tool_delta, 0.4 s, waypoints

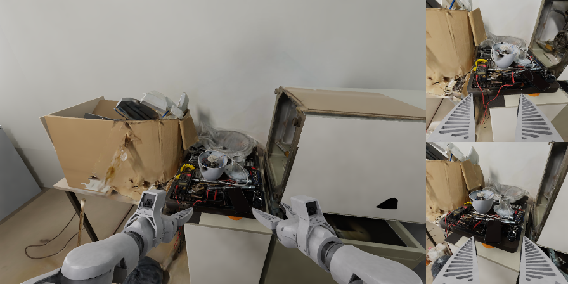R 192 474 403, -21 47 86, 97 0 24, 95. L -119 473 404, 18 53 83, 98 0 -21, 91. Base. Camera 644, 0 48 88, 100 -1 0

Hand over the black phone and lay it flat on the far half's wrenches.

R500500499500500500499 L501500500500500500501 B520499499
